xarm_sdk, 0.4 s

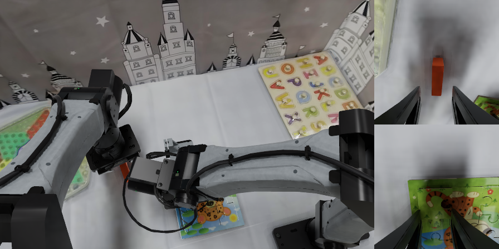R 163 29 23, 20 -2 -98, -5 -100 1, 38. L 253 159 60, -2 1 -100, 20 -98 -1, 41. Camera 7 67 684, 43 -11 -90, -25 -97 0
right.set_servo_cartesian([163.3, 29.3, 22.5, 179.2, -11.4, -2.6])
right.set_gripper_position(333)
left.set_servo_cartesian([253.2, 159.4, 59.7, -179.4, 1.1, 11.8])
left.set_gripper_position(353)

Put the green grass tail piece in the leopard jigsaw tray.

right.set_servo_cartesian([163.5, 30.4, 22.3, 179.3, -11.5, -2.6])
right.set_gripper_position(443)
left.set_servo_cartesian([253.4, 159.3, 59.8, -179.5, 1.1, 11.8])
left.set_gripper_position(346)
